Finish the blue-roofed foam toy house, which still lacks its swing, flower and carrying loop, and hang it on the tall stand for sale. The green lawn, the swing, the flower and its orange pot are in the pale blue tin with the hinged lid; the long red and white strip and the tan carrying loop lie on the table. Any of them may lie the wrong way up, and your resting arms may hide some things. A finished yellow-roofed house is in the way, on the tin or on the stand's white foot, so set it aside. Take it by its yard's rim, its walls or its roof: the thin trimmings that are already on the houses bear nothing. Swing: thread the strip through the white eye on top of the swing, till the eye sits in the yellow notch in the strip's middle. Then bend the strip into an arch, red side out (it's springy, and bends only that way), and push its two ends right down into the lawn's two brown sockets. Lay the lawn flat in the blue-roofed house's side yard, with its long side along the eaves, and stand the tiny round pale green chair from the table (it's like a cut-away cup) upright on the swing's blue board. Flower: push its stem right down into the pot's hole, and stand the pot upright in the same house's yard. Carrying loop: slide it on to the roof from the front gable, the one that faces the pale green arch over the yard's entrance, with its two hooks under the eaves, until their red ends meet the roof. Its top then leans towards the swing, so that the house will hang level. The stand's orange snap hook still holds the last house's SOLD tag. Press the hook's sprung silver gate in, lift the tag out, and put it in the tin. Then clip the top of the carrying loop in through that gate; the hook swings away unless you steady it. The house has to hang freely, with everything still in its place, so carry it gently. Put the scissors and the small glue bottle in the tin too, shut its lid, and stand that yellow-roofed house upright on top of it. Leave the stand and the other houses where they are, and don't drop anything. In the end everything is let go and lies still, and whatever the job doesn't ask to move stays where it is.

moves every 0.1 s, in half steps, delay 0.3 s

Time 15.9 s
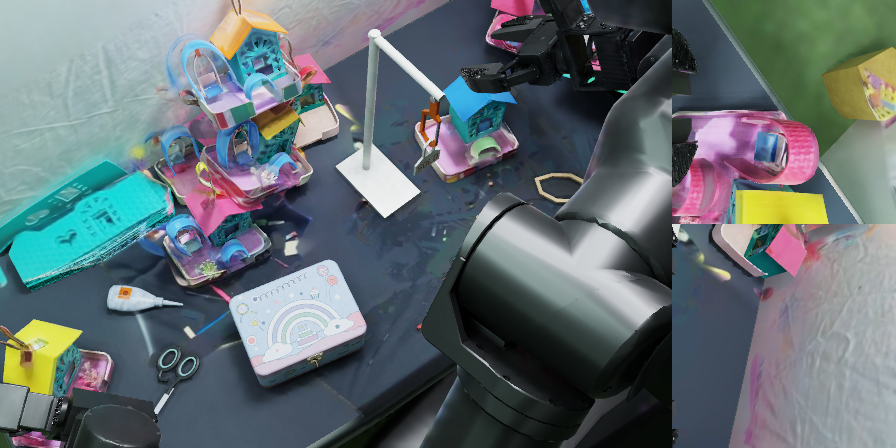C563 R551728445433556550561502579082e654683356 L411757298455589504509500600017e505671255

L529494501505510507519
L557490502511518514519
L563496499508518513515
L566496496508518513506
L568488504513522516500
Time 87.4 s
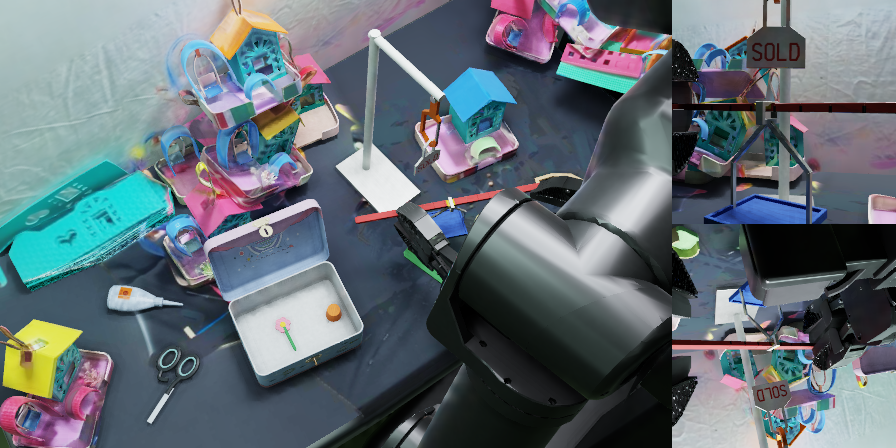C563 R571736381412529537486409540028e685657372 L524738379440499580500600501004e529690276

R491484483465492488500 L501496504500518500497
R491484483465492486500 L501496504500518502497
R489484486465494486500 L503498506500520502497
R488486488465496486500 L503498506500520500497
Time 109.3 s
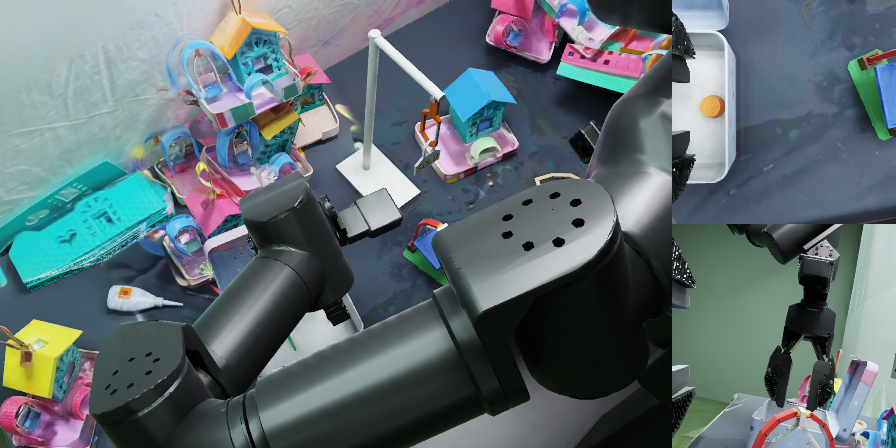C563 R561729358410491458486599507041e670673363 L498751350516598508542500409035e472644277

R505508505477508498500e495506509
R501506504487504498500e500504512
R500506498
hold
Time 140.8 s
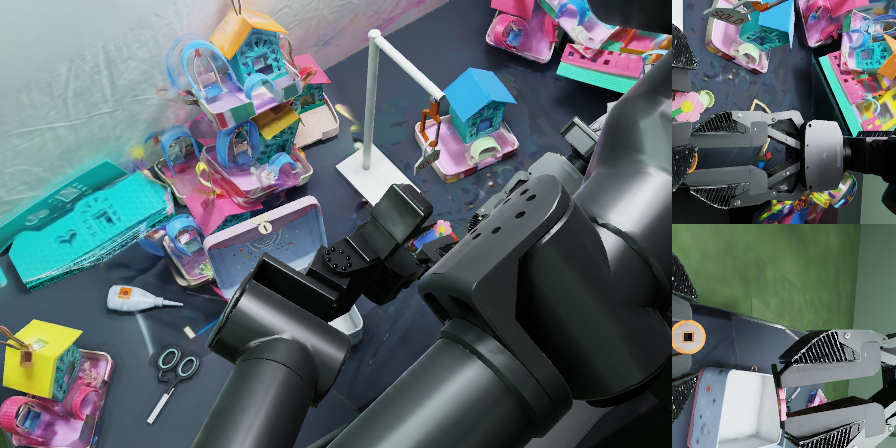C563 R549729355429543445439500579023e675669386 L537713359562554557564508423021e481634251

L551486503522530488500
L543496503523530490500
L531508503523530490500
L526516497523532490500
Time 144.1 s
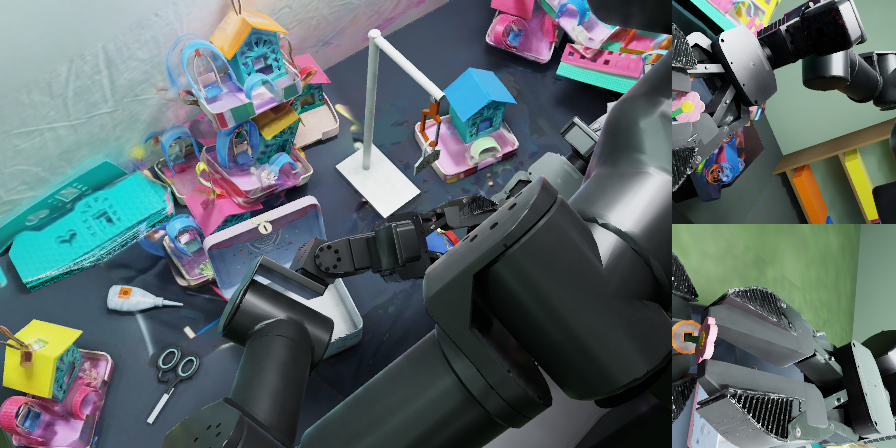C563 R549729355429543445439500579023e675669386 L555714360593520530521537409021e487665271

hold
L498502498
L495506497
L497506496
L498506498
L497506496
L498504498
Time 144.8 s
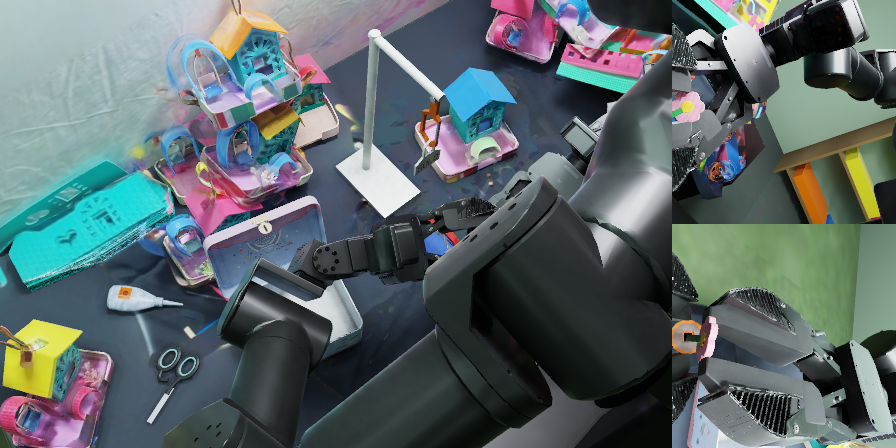C563 R549729355429543445439500579023e675669386 L554715359593520530521536409021e487665271

hold
hold
hold
hold
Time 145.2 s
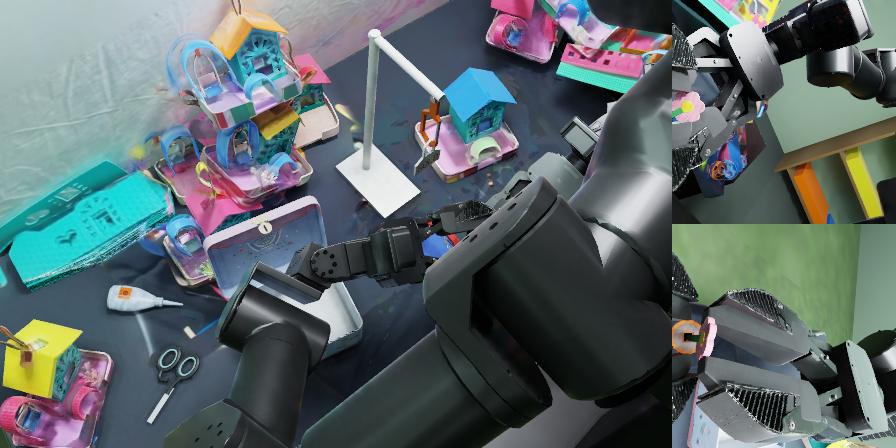C563 R549729355429543445439500579023e675669386 L554716359593520530521536409021e487666271

L500504498
L497508496
L497510494
L497510496
L497510496
L497510496
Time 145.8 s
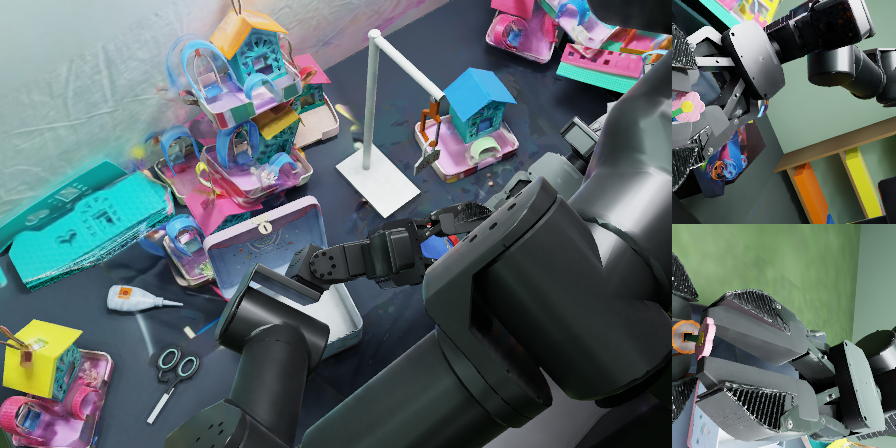C563 R549729355429543445439500579023e675669386 L553717359593520530521536409022e487666271

L497510496
L497510496
L497510496
L495510497
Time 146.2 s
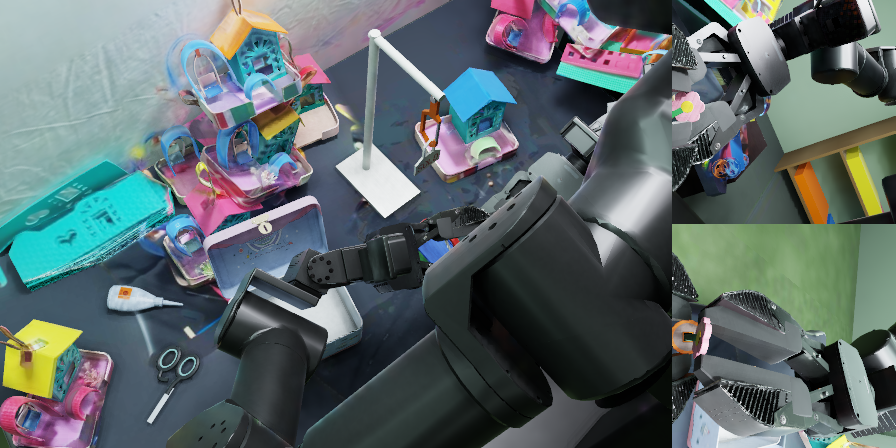C563 R549729355429543445439500579023e675669386 L553719358593519530521536409022e488667272

L497510496
L497508496
L498506498
hold
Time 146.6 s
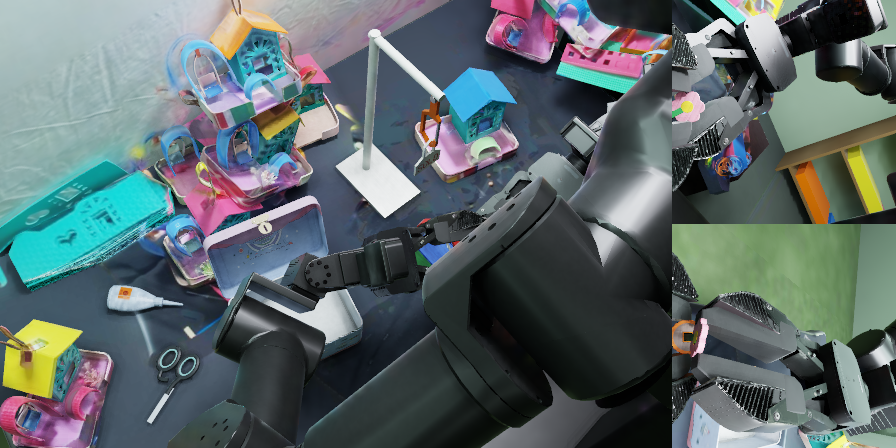C563 R549729355429543445439500579023e675669386 L552720357593520530521536409022e488667272

hold
hold
hold
hold
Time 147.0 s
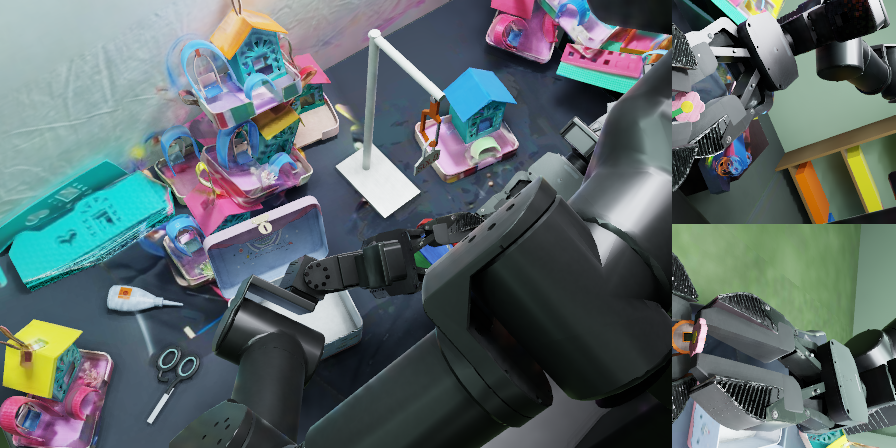C563 R549729355429544445439500579023e675669386 L552721357594519530521537409021e488668273

L500500500
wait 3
L500500500500500500514
L500500500500500500512
L500500500500500500509
hold
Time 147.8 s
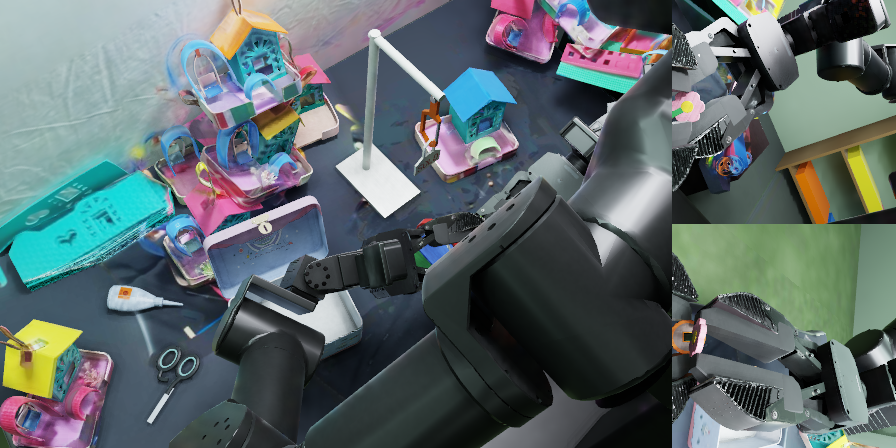C563 R549729355429544445439500579023e675669386 L552721357594519530521536409022e488668273

hold
hold
hold
L485490497
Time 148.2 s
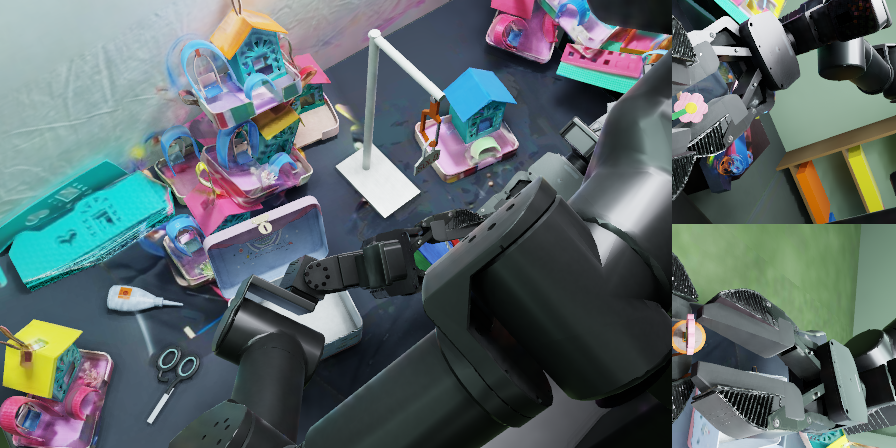C563 R549729355429544445439500579023e675669386 L552721357593520530521536409032e488667272

L474484492
L470482493
L483488497
L486490498
L486488498
L483490497
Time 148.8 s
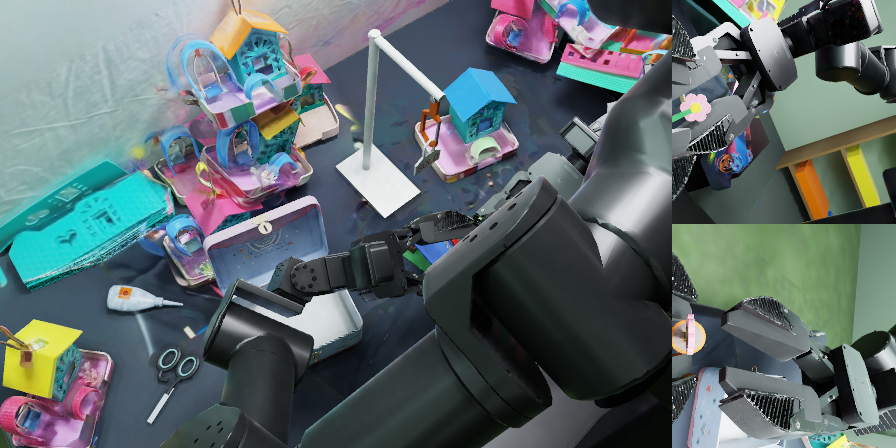C563 R549729355429544445439500579023e675669386 L548719356594520529521536409032e487666271

L486490498
L488492500
L488492500
L490492500
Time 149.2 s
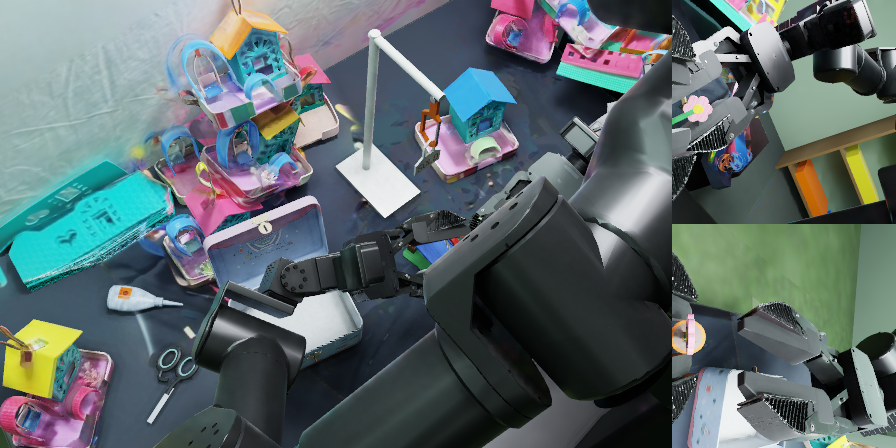C563 R549729355429544445439500579023e675669386 L545718355594520529521536409032e486664271

L490492500
L492494501
L494496501
L496496503
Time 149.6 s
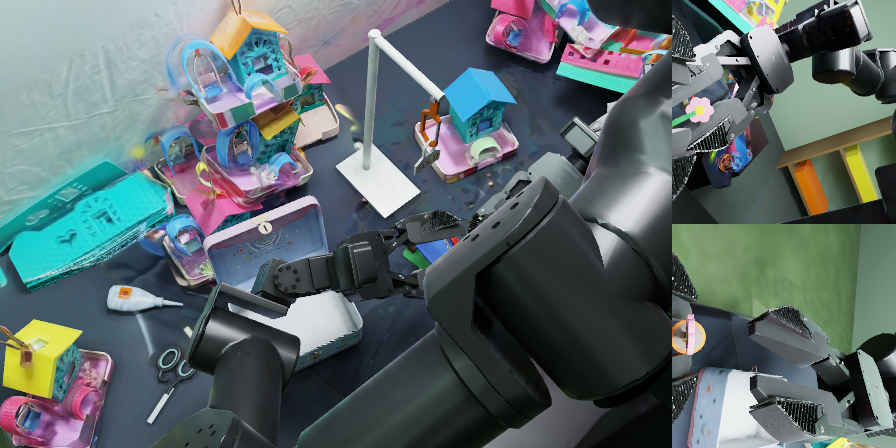C563 R549729355429544445439500579023e675669386 L543717354594520529521536409032e486663270

L498496502
L498496502
hold
hold
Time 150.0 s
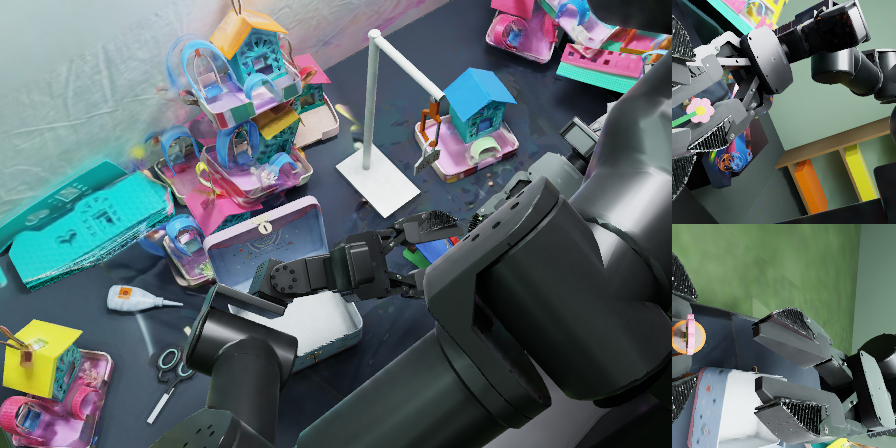C563 R549729355429544445439500579023e675669386 L543716354594520529521536409032e485663270

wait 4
R511504529501510494490 L474508492493494505500
R522508557502522487490 L451516484486486513500
R527510560503522485490 L447516485486484513500
R528508558503522485490 L449512487486484513500
R528508564503524483490 L445514485482484513500
R526510556503522485490 L447514485484486513500
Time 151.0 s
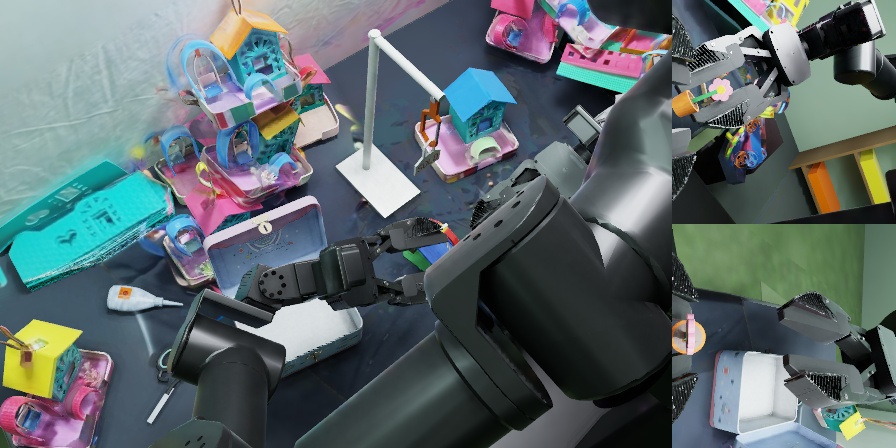C563 R551730362426548452446502584023e678666385 L537718352591527533524532408032e484658266

R526510558503522485490 L447512489486484513500
R530512564501524484490 L443514488486482513500
R527508560504522487490 L445514487486484513500
R525512559504522487490 L447514487486484513500
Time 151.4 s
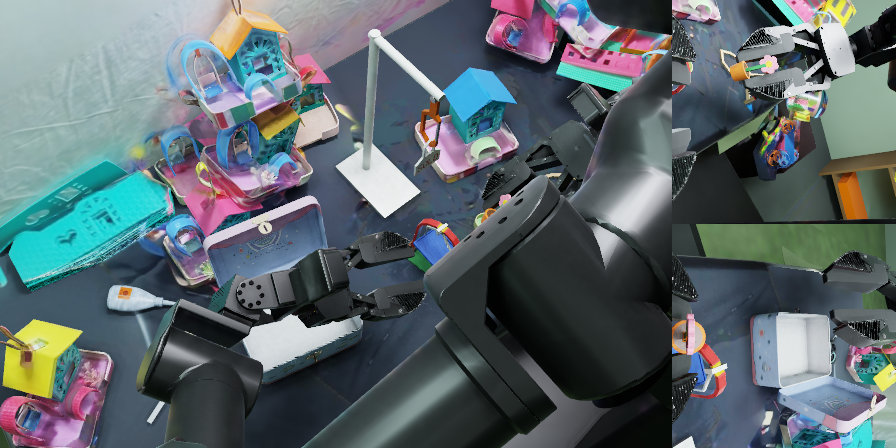C563 R556731374425556465461505592023e682661383 L526721348584539537530523407032e482650260

R529520560502524486490 L443514486484484515500
R524520557504522487490 L447512487486486513500
R526524554503520485490 L445512489486484513500
R526530558502522486490 L441516486484482515500
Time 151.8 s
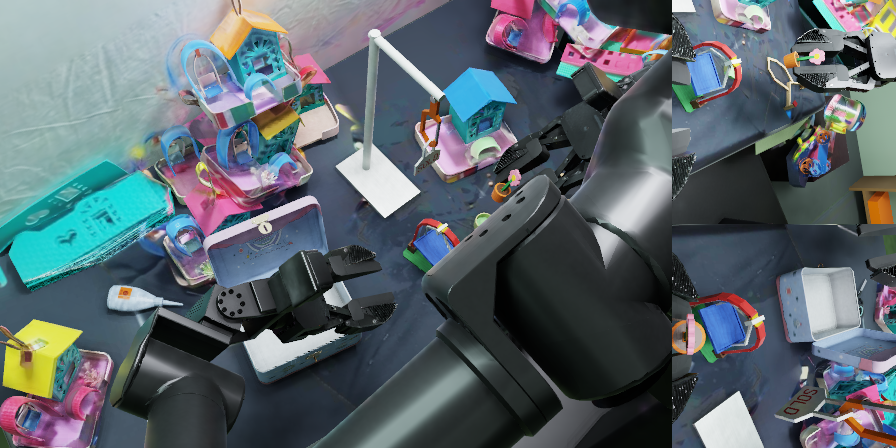C563 R561734386426564478476506597023e684659380 L515725344576551540538516409032e481643256

R522528557502520487490 L445514487486484515500
R522532557504520487490 L447514487486486513500
R525534561504522487490 L443516486486484515500
R524532555502522487490 L443514488486486515500
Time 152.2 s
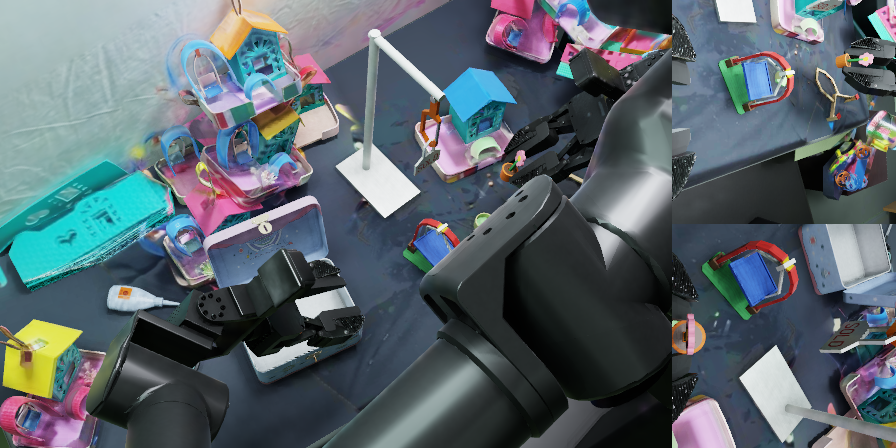C563 R566738397430571490492506599023e683660377 L504728341567562541546509412032e481636252

R524534557502522487490 L445516487486486513500
R525536561503522485490 L443520486484484515500
R525536559503520485490 L446522483486486515500
R517532550502516489490 L445524487486486515500
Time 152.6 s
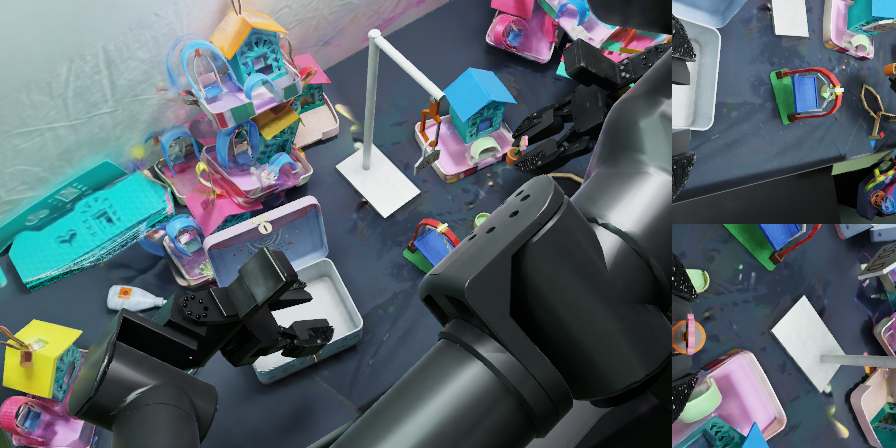C563 R570745408436577501507504600023e681663375 L494731337557572540554504416032e481632251

R515536548501516492490 L436532485484482515500
R511532539501512494490 L445526489488486512500
R503530528501506496490 L447528487486486515500
R498530521 L440532484484484515500
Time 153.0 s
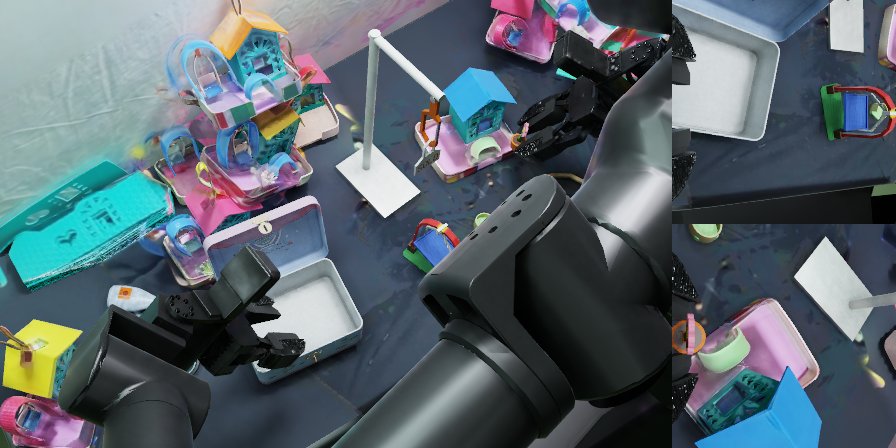C563 R574751419443582511520501598023e676668374 L483736333546582535562500421032e481630250

R495528517 L447528489486486515500
R500516510 L443530490486486515500
R500506502 L439532486484484515500
L445528487486486515500
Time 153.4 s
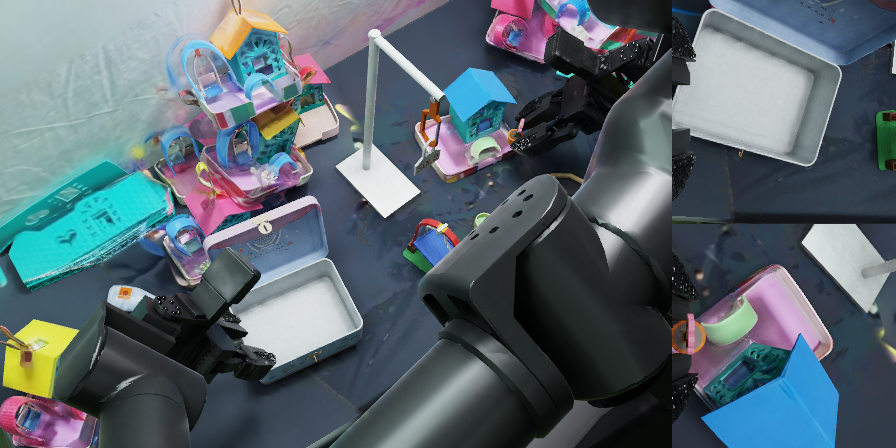C563 R574757425446583513524500597023e673672376 L472742329534589530570497428032e481631251

L445528487486486515500e503530508
R504504499 L439532486484484515500e504538511
R504504499 L452532482486486511500
L452532482486486513500
